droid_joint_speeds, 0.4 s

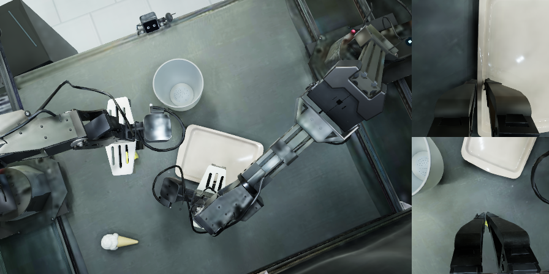R joints 2 -8 29 -6 52 22, 6 -119 128, 8 27 -96, 96 -28 0, 0. L joints 23 48 -32 -7 86 59, 174 -6 15, -18 14 -97, -78 58 23, 8. Camera 114 -12 744, -10 5 -99, 37 93 1

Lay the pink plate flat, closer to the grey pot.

[0.00, 0.00, 0.00, 0.00, 0.00, 0.00, 1.00, 0.00, -0.05, -0.21, 0.01, 0.29, -0.01, 1.00]
